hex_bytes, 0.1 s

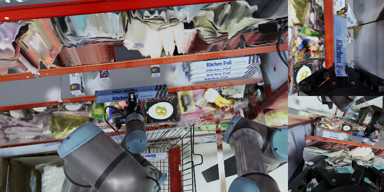R 378 683 483, -22 85 48, -94 -7 -32, 87. L -54 1158 444, -9 55 83, -6 -83 55, 34. Camera 1226, 0 94 35, 100 0 0

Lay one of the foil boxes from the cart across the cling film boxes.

8008008008008008000097F985381C7D67FE7F1FFD
